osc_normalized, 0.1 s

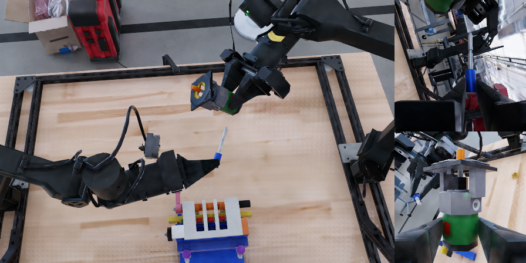R 80 -92 310, -61 70 -38, 76 36 -55, 40. L -54 -48 315, 20 -98 0, -26 -5 96, 11. Camera -271 -10 904, 44 -3 -90, -8 -100 -1

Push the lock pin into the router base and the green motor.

[0.000, 0.000, 0.000, 0.000, 0.000, 0.000, 1.00, 0.027, 0.000, 0.004, -0.070, 0.121, 0.092, 1.00]
